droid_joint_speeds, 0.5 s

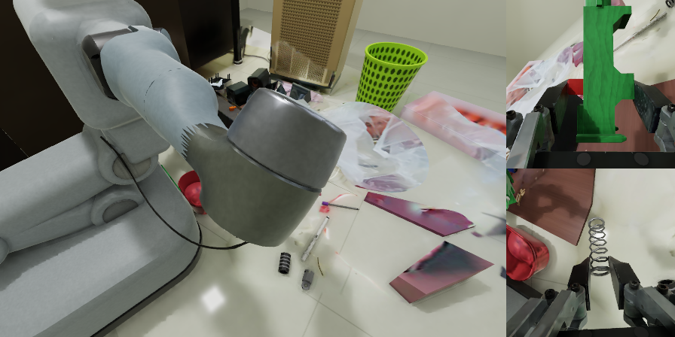R joints -64 -4 -8 117 85 -37 -8, 276 -308 246, 11 36 -93, 41 -87 -29, 19. L joints 10 -60 112 -81 -7 -24 -57, 322 -43 159, 44 -88 -16, -74 -25 -63, 57. Camera -97 -660 893, 43 53 -74, 77 -63 0

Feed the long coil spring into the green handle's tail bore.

[-1.71, -0.68, 1.67, -0.20, 0.04, 0.09, -0.74, 1.00, 0.00, 0.00, 0.00, 0.00, 0.00, 0.00, 0.00, 0.83]
